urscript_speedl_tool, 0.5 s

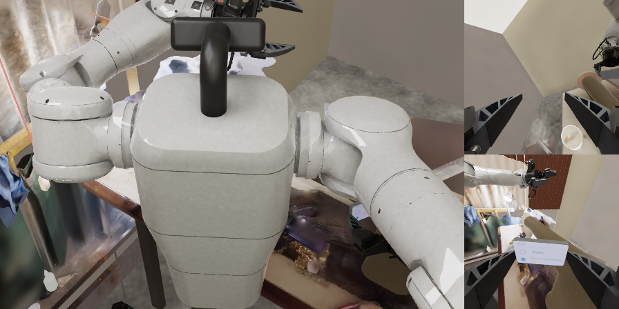R 258 832 656, -39 29 87, 89 -10 44, 83. L 125 663 1000, 96 -2 -26, -22 52 -83, 89. Camera 1093, 0 72 69, 100 0 0

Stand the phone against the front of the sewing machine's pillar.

speedl(in_tool([-0.122, -0.026, -0.031, -0.56, -0.24, 0.33]), a=5) # right
rq_move(63) # right
speedl(in_tool([0.000, 0.000, 0.000, 0.00, 0.00, 0.00]), a=5) # left
rq_move(0) # left
